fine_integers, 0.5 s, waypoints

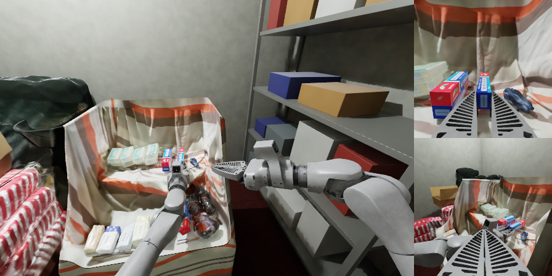R 493 2 218, 46 85 -26, 88 -48 0, 0. L 778 175 32, 99 10 -13, 10 -99 0, 28. Base. Camera 38 27 566, 89 0 -46, 1 -100 0
49301,190,21837,-17991,-10756,-13804,0,77768,17489,3216,-23120,-1232,-20254,2848,0,0,0

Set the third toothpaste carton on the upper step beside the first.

49307,194,21773,-18109,-10717,-13729,0,77725,17651,2647,-23123,-1221,-20258,2299,-27,5,2
